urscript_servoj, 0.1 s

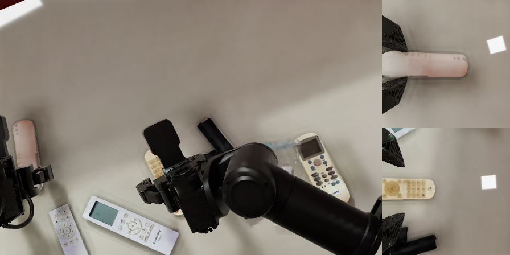R joints -11 -14 39 -101 -73 51 -65, 376 -26 70, 41 6 -91, 9 -100 -2, 74. L joints -30 28 -32 -73 56 64 21, 487 232 15, 31 -6 -95, -17 -99 0, 43. Camera 154 16 1181, 25 -10 -96, -38 -92 0
servoj([-0.1904, -0.2505, 0.6763, -1.7619, -1.2732, 0.8843, -1.1428]) # right
rq_move(57) # right
servoj([-0.5191, 0.4828, -0.5661, -1.2797, 0.9738, 1.1101, 0.3741]) # left
rq_move(138) # left

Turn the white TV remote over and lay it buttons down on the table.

servoj([-0.2060, -0.2438, 0.7001, -1.7470, -1.2615, 0.8769, -1.1533]) # right
rq_move(55) # right
servoj([-0.5201, 0.4782, -0.5720, -1.2669, 0.9683, 1.1046, 0.3695]) # left
rq_move(255) # left
